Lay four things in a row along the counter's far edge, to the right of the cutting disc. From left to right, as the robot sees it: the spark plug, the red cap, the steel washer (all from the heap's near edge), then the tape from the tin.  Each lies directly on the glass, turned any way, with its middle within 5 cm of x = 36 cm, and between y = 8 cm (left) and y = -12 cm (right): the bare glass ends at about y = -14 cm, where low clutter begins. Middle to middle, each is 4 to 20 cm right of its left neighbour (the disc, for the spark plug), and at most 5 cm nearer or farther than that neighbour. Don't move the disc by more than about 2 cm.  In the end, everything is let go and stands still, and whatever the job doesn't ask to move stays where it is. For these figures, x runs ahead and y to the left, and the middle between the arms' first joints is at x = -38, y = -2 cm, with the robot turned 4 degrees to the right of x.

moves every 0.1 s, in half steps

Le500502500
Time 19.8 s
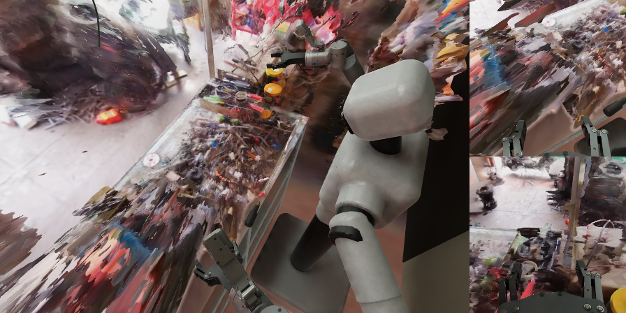C554 R531660490408527528529501596072e650694451 L483662298453559566581498559072e579663237

L499502503502500499500e498504501
L498506505504502500500e497510502
L498508508506504499500e495516503
L498510513509504500500e492520502
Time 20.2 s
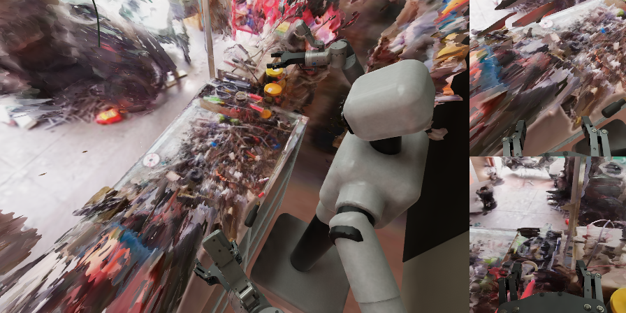C554 R531660490408527528529501596072e650694451 L483663299455557569582495558072e578665237

L495510516512506500500e491526505
L496512521513506499500e487530505
L495514524515508498500e485532506
L493514529515510498500e482536508
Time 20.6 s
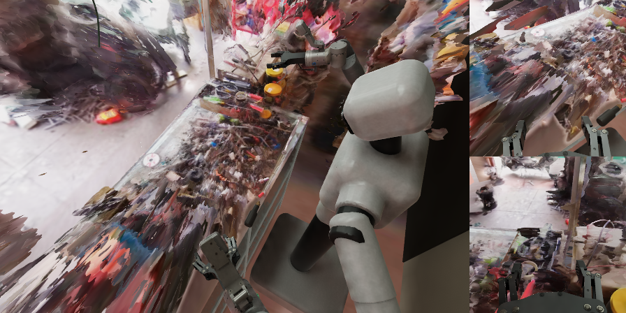C554 R531660490408527528529501596072e650694451 L482666304459551576584490553072e575671238

L495516535516510500500e478538510
L495514544518512499500e475542512
L497514548520516498500e471544514
L497512555521518500500e466544517
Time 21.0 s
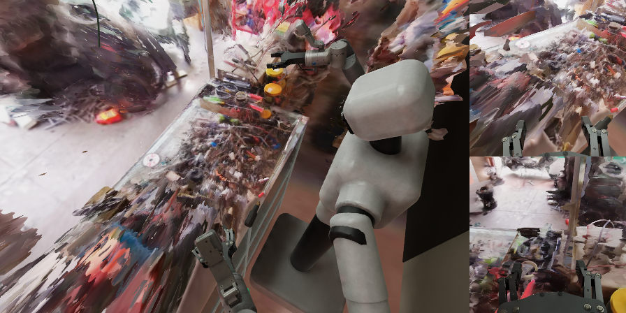C554 R531660490408527528529501596072e650694451 L481669313467541585589483543072e570679241

L498510561521518500500e465546520
L500508569519520501500e460544523
L504504576520522503500e457544525
L509500580520524503500e453542527
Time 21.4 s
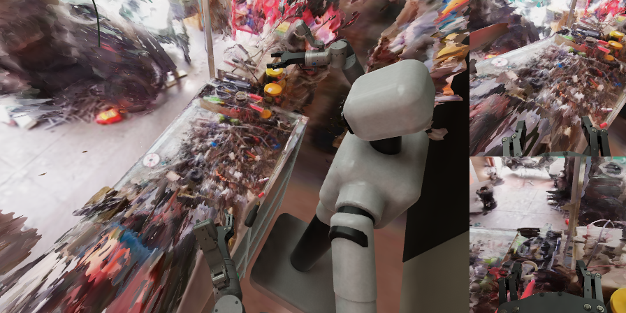C554 R531660490408527528529501596072e650694451 L482671327480529594594479527072e562688245

L512498585518526504500e448538530
L516494590517528506500e443536533
L524490595517530506500e439532535
L531486595515532505500e437526536
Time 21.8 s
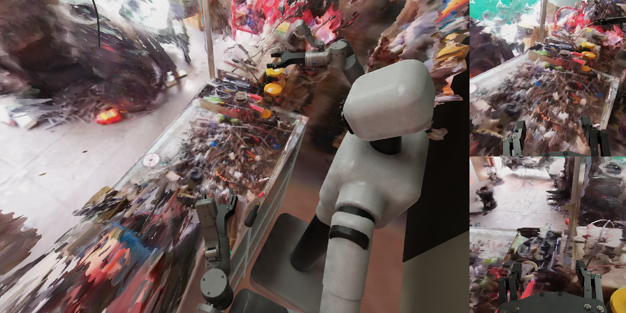C554 R531660490408527528529501596072e650694451 L486670345498517599598480505072e551695252

L536486597513534506500e434520538
L541482596512534509500e432514539
L549484594509534511500e430510539
L554484591507536512500e429502540
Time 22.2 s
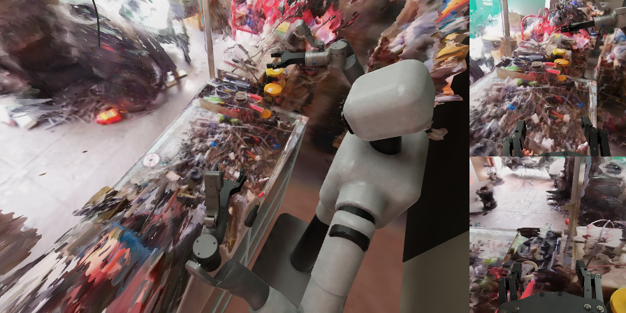C554 R531660490408527528529501596072e650694451 L495667364521510597597487480072e538697259

L561486587505536513500e429496540
L565490583503536514500e431490541
L569494578500536516500e431484541
L570500571498534517500e433476540
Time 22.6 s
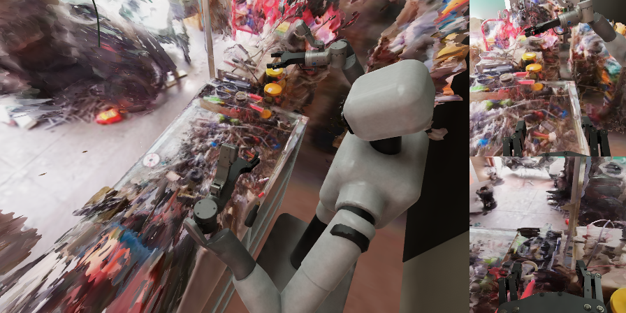C554 R531660490408527528529501596072e650694451 L508665380543512589590497457072e524695268

L570504562496534518500e436470537
L569512553493532520500e439464535
L567518545491530521500e443460533
L563526538491530521500e447456532
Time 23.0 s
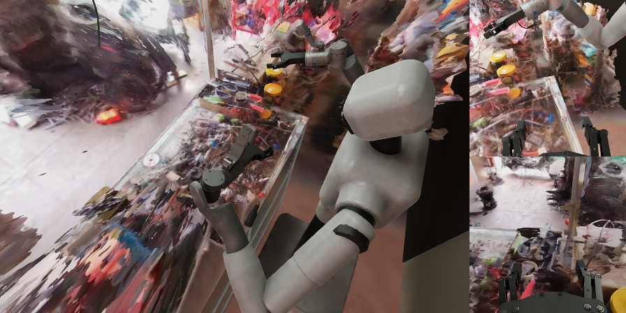C554 R531660490408527528529501596072e650694451 L522668390560523577578506438072e513688274

L556534530489528520500e451452530
L550540522487524521500e453448527
L540542514485522522500e458446524
L532546507485522522500e462444522
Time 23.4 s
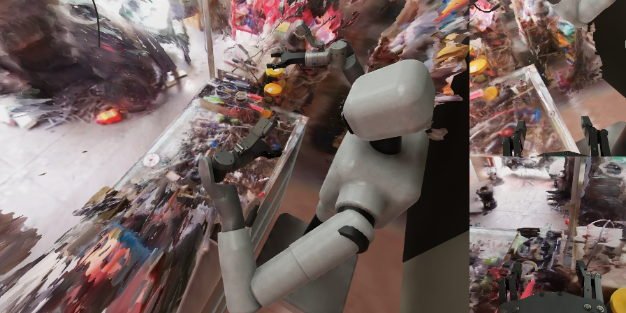C554 R531660490408527528529501596072e650694451 L532677394567539563565510424072e504678280

L524550502485520522500e467442519
L516552496483516523500e472440516
L506552490482514522500e476442511
L497550486484514521500e481442511
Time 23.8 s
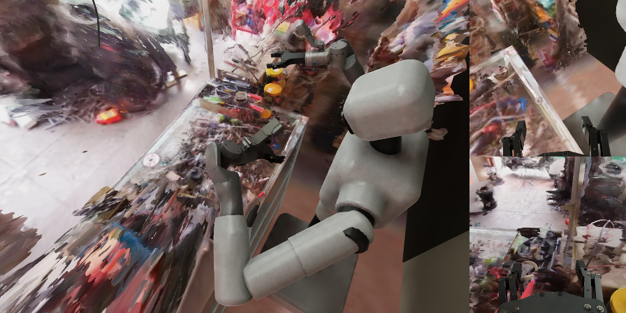C554 R531660490408527528529501596072e650694451 L535687393567555549553510416072e499667283

L490550483483512519500e483444507
L485548478483508519500e489446504
L479546475485506518500e492448502
L476540474485506518500e494450501
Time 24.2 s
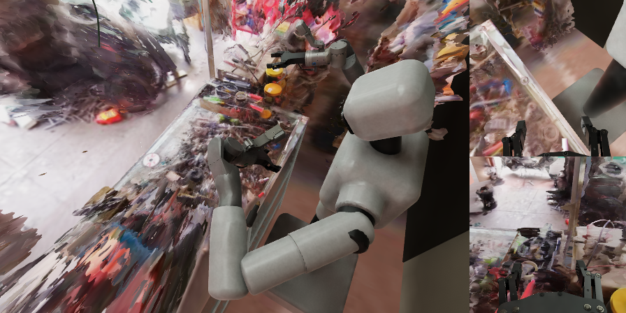C554 R531660490408527528529501596072e650694451 L533697389562568538547507412072e496657284

L472536475487504517500e497454502
L472532475487504514500e497458499
L471530473486502512500e499462498
L470524476488500511500e501464497
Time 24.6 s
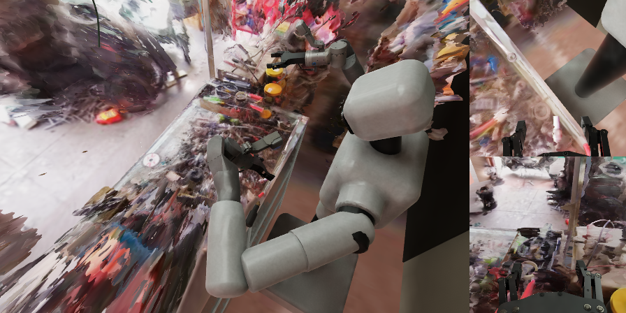C554 R531660490408527528529501596072e650694451 L527703384556577530544503410072e496649284

L474520478490500510500e502468496
L475516480492500509500e502474496
L478514482495500507500e502480496
L482510485496500505500e502484496
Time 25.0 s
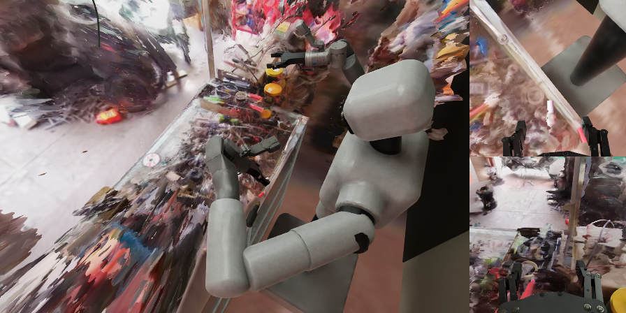C554 R531660490408527528529501596072e650694451 L523706380552582526544500410072e496644283

L487508489496500505500e502488499
L490504494e500492500
L496500498e500496500
hold
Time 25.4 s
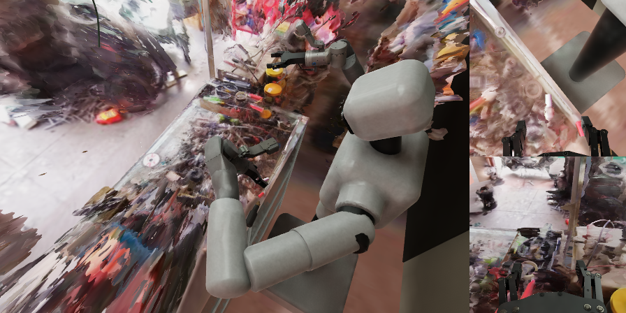C554 R531660490408527528529501596072e650694451 L522707379550583525544500410072e496642283

hold
hold
hold
L501502502500500500460
L501504502500500500460
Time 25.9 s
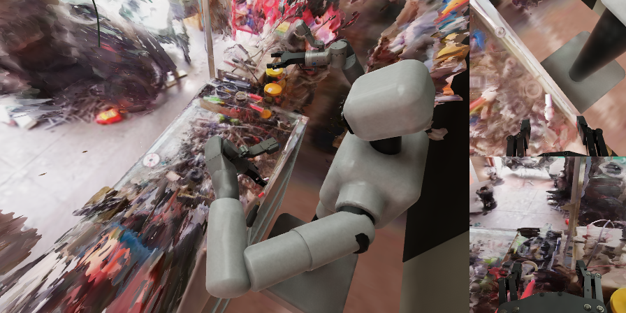C554 R531660490408527528529501596072e650694451 L522707379550583525544500410052e496642283

L504506502500498500466
L504508502500498500485e500482504
L505508502500498500495e501476506
L501506502
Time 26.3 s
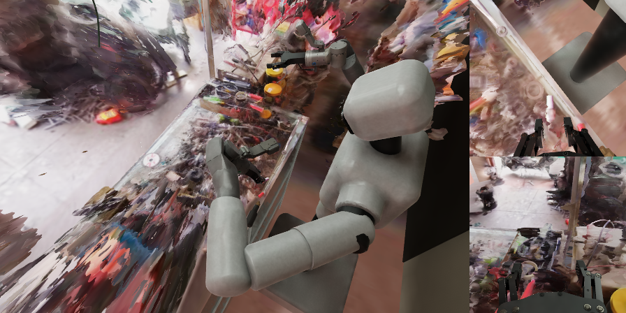C554 R531660490408527528529501596072e650694451 L522708379550583526545500411028e497640283

L504506502
L505504504
L504506502
L505508502e501484506
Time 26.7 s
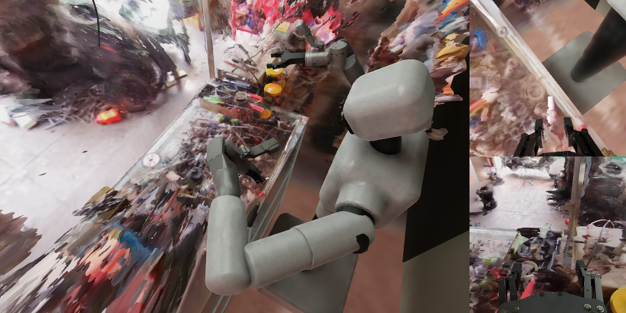C554 R531660490408527528529501596072e650694451 L523709380549583526545501411028e496639284

L505508502e501480506
L503506501498498501500
L504506502
L504506502
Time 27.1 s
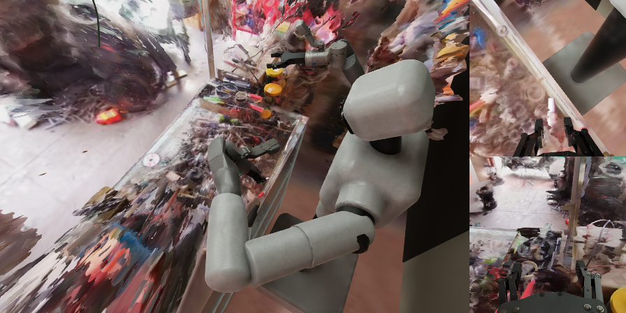C554 R531660490408527528529501596072e650694451 L523710381549583526546500411028e497637285

L504506502
L503508501
L503508501e502486503
L503508501e503484505
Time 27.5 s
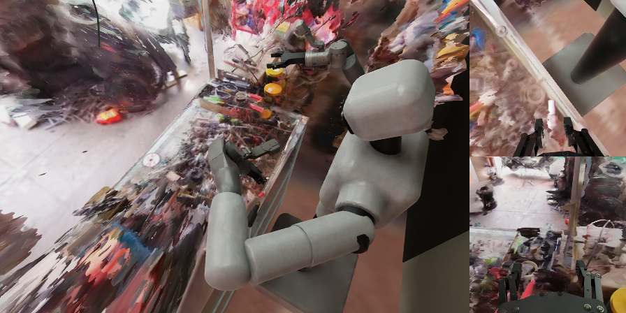C554 R531660490408527528529501596072e650694451 L524711381550583526547500411028e496636286

L500508500
L501508502
L501508502
L503508501
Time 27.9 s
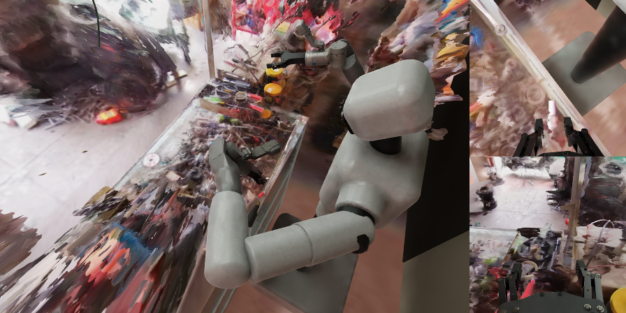C554 R531660490408527528529501596072e650694451 L524712381549583526546500411028e496635287

L500508500
L500508500e502490503
L500508500e502488503
L498508501
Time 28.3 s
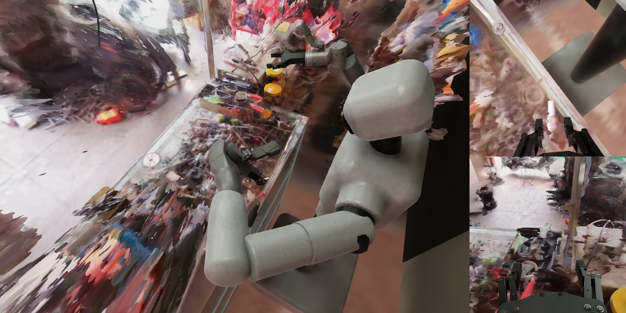C554 R531660490408527528529501596072e650694451 L524714381550583526546500411028e496634287

L498506501
L500506500
L500508500
L500510500
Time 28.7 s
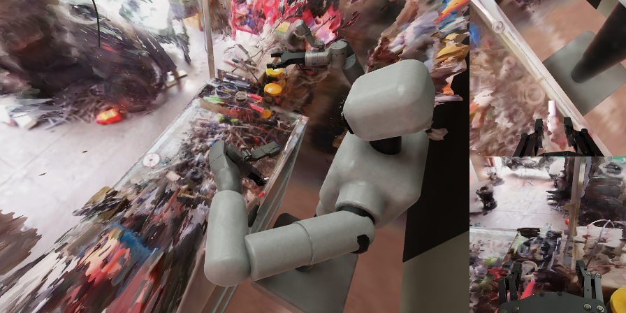C554 R531660490408527528529501596072e650694451 L524715381549583526546500411028e496635287

L500510500
L500508500
L500508500
L500508500e500490504
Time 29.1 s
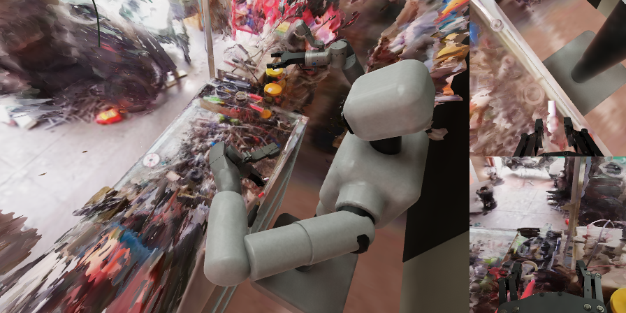C554 R531660490408527528529501596072e650694451 L524716381550583526546500411028e496635288

L500508500e500490504
L498508501
L498504501
L498506501
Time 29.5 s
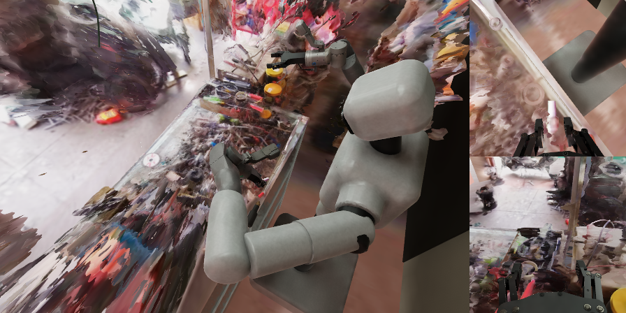C554 R531660490408527528529501596072e650694451 L524717381549583526546500411028e496634288

L498508501
L500508500
L500506500
L500506500
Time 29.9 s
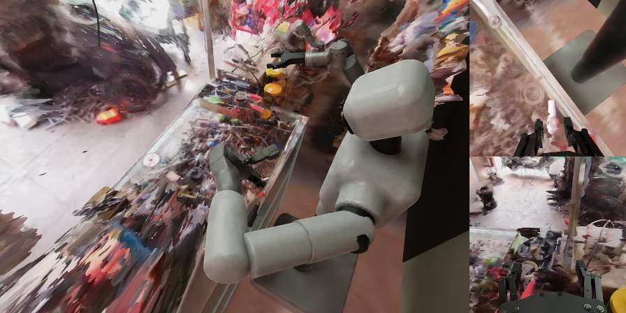C554 R531660490408527528529501596072e650694451 L524718381549583526546500411028e496634289

L500508500
L500508500
L500506500
L500506500
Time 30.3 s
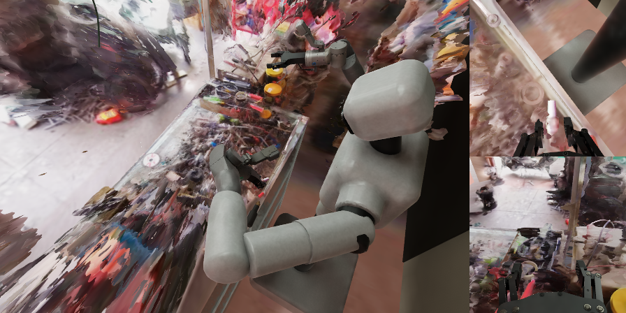C554 R531660490408527528529501596072e650694451 L524719381549583526546500411028e496635289

L499508503
L501508502
L500506500
L499508498
